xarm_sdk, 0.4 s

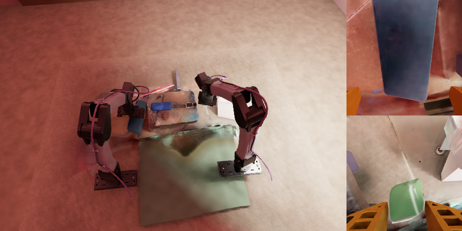R 380 -206 23, 22 -12 -97, -34 -94 4, 37. L 345 229 8, 8 -2 -100, -19 -98 0, 93. Camera -161 27 948, 46 -3 -89, -9 -100 -2
right.set_servo_cartesian([379.6, -205.6, 23.1, 177.5, -14.4, -19.4])
right.set_gripper_position(334)
left.set_servo_cartesian([345.3, 228.8, 7.9, 179.7, -4.4, -10.8])
left.set_gripper_position(850)

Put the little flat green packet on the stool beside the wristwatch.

right.set_servo_cartesian([411.9, -166.8, 46.8, 180.5, -15.1, 4.0])
right.set_gripper_position(203)
